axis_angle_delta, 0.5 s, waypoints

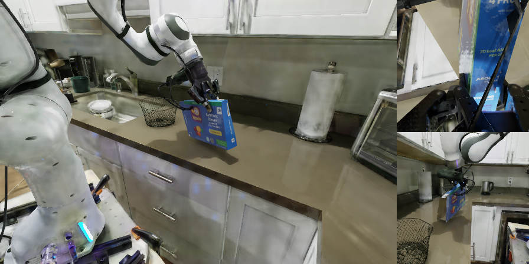R 488 -61 202, 8 -57 -81, 100 1 10, 39. Camera -19 -499 430, 63 64 -44, 72 -70 2

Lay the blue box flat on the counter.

position: 1.7 1.1 3.1; rotation: -0.89 -0.01 0.46 21.3; gripper: 3.8
